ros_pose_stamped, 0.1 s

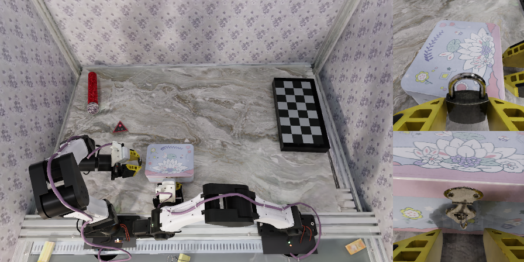R 137 100 26, 93 -1 -37, 2 -100 6, 34. L 194 213 103, 16 -90 -40, -98 -18 2, 31. Camera -175 0 952, 51 1 -86, 0 -100 -1
right_pose: {position: {x: 0.1367, y: 0.1001, z: 0.0260}, orientation: {x: 0.828, y: 0.025, z: 0.560, w: 0.021}}
right_gripper: {position: 0.0336}
left_pose: {position: {x: 0.1937, y: 0.2125, z: 0.1033}, orientation: {x: 0.646, y: -0.531, z: 0.417, w: 0.357}}
left_gripper: {position: 0.0313}

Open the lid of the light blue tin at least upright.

right_pose: {position: {x: 0.1432, y: 0.1029, z: 0.0442}, orientation: {x: 0.818, y: 0.004, z: 0.575, w: -0.001}}
right_gripper: {position: 0.0324}
left_pose: {position: {x: 0.1937, y: 0.2125, z: 0.1034}, orientation: {x: 0.646, y: -0.531, z: 0.417, w: 0.357}}
left_gripper: {position: 0.0000}
